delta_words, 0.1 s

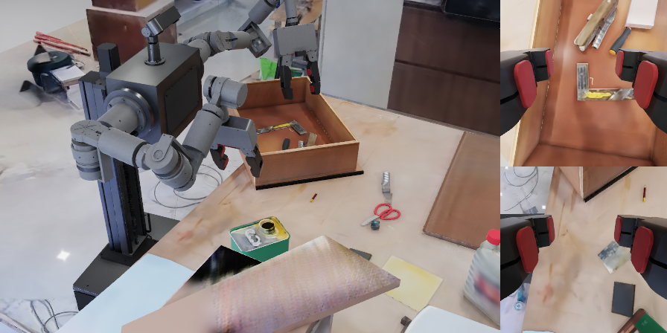R -35 1070 1561, 17 89 42, 93 0 -37, 106. L 222 1074 2122, 14 92 -38, -94 0 -35, 106. Camera 1277, 0 56 83, 100 0 0

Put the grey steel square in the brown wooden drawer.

done
